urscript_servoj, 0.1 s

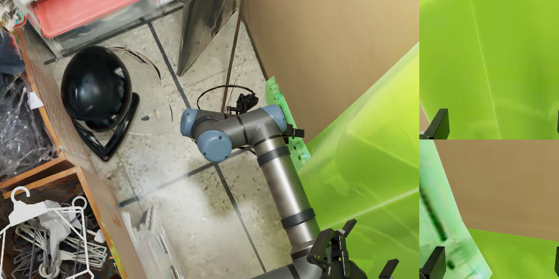R joints 87 -82 84 -42 -152 53, 410 -326 414, -42 -86 -30, -13 -27 95, 88. L joints -138 -84 -34 -82 77 13, 128 -240 942, 43 -84 -33, -90 -41 -15, 88. Camera 207 18 1808, 20 -9 -98, -39 -92 0
servoj([1.5113, -1.4264, 1.4656, -0.7299, -2.6446, 0.9278]) # right
rq_move(0) # right
servoj([-2.4118, -1.4685, -0.5900, -1.4253, 1.3361, 0.2213]) # left
rq_move(0) # left

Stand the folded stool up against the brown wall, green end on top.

servoj([1.5029, -1.4218, 1.4716, -0.7222, -2.6609, 0.9399]) # right
